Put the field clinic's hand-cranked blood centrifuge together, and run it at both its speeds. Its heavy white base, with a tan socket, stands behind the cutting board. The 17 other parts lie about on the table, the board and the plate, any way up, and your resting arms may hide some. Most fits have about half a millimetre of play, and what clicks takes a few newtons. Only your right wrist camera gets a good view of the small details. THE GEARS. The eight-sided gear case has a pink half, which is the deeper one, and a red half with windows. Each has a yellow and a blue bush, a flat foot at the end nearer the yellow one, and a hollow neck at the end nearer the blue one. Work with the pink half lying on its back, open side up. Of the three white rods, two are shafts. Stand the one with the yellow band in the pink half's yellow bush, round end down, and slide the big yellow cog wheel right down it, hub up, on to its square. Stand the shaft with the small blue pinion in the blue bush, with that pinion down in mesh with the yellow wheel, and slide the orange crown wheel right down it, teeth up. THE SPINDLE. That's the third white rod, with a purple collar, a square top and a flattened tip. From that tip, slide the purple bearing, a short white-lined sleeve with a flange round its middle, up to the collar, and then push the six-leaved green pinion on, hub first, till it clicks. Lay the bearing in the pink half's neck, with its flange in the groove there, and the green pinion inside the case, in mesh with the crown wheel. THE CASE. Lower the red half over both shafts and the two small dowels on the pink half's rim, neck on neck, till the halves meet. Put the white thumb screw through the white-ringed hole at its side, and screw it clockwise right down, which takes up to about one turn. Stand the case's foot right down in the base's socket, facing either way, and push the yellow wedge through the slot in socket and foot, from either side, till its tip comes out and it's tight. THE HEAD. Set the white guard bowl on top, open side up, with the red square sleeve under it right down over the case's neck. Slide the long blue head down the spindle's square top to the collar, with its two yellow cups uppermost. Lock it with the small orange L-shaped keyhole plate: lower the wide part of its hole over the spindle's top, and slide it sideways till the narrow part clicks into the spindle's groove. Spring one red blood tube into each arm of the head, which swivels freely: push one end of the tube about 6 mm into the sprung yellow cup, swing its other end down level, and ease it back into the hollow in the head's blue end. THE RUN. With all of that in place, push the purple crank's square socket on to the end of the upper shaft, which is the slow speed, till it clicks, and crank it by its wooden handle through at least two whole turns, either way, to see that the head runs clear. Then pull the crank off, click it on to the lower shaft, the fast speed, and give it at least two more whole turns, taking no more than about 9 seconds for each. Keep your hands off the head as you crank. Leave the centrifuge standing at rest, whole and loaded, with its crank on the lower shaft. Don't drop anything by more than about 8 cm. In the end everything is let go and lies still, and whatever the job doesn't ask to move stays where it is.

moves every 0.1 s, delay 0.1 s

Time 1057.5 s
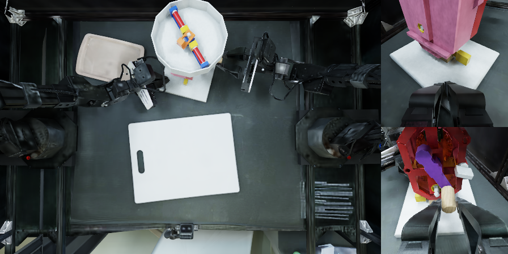C588 R521646305406521525526502596019 L483669298576553537456500590000

R498498504 L494510499498499503500
R498498504 L494510499498499503500
R498498504 L494510499498499504500
R498498504 L494510498499500504500
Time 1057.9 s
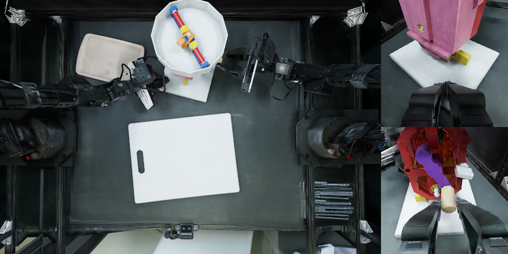C588 R521646305406521525526502596019 L483669298576553537456500590000

R498498504 L494511498498500503500
R499498504 L495510498498500503500
R500499503 L494510498499500503500
R500499502 L494510499499500503500
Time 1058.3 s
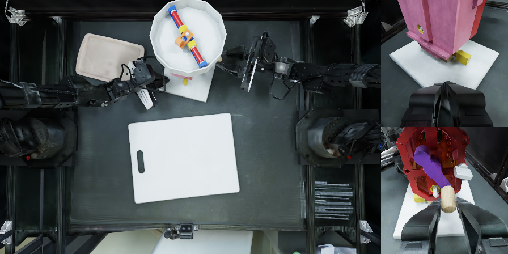C588 R521646306406521526526501596019 L483669298576553537456501590000

L494510499498499503500
L494511499498499504500
L494511499498500504500
L494510498498500504500
R499501499 L494511498499500504500
